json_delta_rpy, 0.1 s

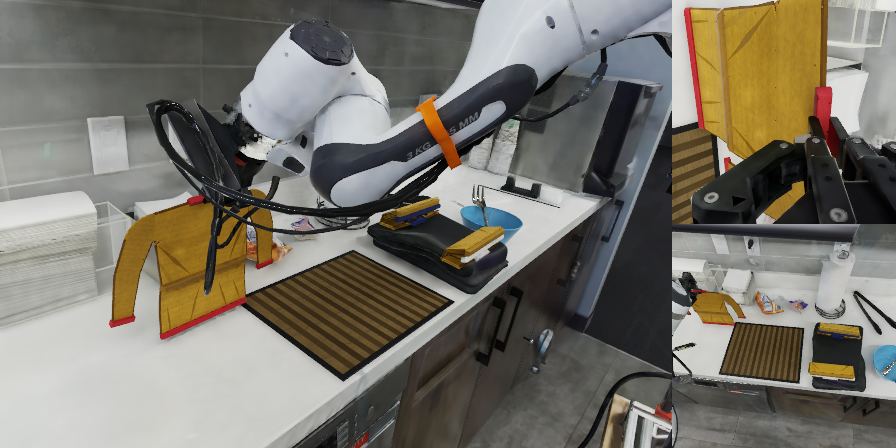R 737 195 263, 66 -7 -74, 74 -6 67, 10. Camera 181 638 538, 52 -75 -41, -79 -60 11

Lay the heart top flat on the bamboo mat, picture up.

{"arm": {"position": {"x": 1.2, "y": -25.4, "z": -0.4}, "grip": 0.00}}
